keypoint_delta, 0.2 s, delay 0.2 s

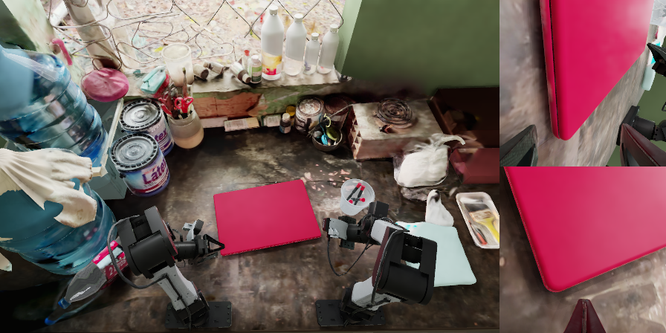R 249 949 374, -62 70 37, 18 -33 93, 0. L -138 949 309, 85 50 17, 49 -86 11, 59. Camera 984, -2 82 57, 100 3 0

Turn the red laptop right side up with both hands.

R504511502496495501496495501 L501502499501501498493507498
